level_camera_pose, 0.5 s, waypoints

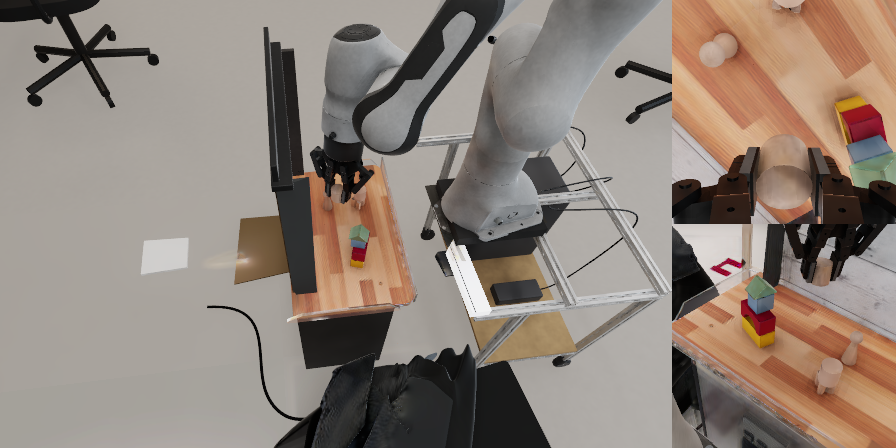R 9 673 553, -8 99 -12, 85 0 -52, 27. Camera 819, 1 82 57, 100 -1 0
R502668388492599488585500448027

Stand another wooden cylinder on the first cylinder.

R512675401501599484600500506000
